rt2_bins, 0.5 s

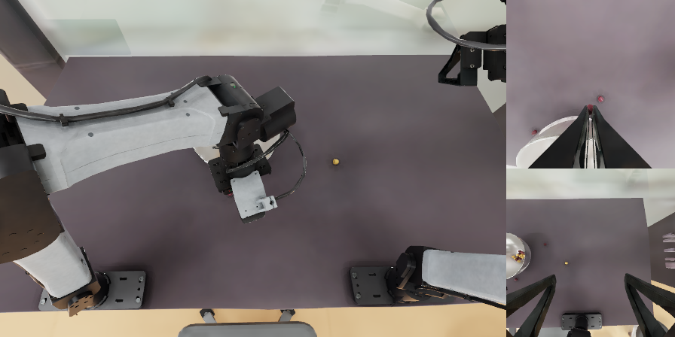R 279 -357 310, 47 0 -88, 0 -100 0, 98. L 188 10 93, -5 -5 -100, -36 93 -2, 8. Camera -33 -2 617, 45 -2 -89, -2 -100 1

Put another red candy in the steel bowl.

0 128 128 128 128 128 128 0 130 128 130 127 128 129 237
